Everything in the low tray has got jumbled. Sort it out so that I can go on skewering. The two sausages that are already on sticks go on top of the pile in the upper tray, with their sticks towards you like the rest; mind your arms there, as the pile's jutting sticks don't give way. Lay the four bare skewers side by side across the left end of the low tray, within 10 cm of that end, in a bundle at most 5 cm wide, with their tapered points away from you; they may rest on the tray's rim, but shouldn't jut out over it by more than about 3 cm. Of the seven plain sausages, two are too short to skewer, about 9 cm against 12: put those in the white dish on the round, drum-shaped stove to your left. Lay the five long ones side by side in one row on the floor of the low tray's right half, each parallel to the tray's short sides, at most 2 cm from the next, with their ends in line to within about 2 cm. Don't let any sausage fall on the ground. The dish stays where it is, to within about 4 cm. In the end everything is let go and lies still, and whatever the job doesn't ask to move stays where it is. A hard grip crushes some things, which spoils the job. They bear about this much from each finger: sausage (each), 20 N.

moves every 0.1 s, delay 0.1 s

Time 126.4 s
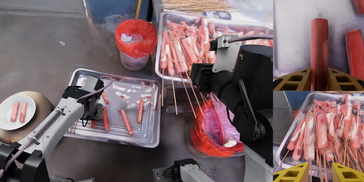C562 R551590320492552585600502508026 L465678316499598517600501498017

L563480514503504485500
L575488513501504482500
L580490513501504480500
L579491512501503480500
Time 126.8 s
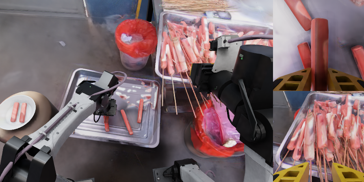C562 R551590320492552585600502508026 L482675320510597520599492492017

L575492510500503480500
L560498507499502484500
L548504505498501487500
L532508502499501490500
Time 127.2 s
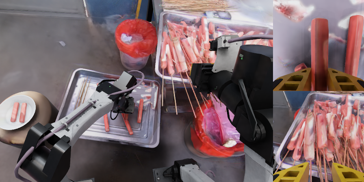C562 R551590320492552585600502508026 L502678324524595521597478488017

L523509501499500492500
L516509498499500495500
L510511493496501497500
L508506493497501497500
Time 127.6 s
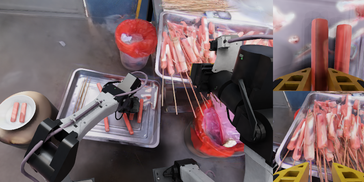C562 R551590320492552585600502508026 L507681326529593523596473488017

L508501494498501497500
L507499494498501497500
L507499494498501497500
L507499494498501497500
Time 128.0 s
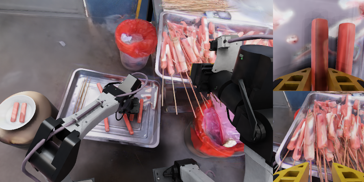C562 R551590320492552585600502508026 L508683326529593522595473488017

L507499494498501497500
L506499494498501498500
L505499495
L503499498
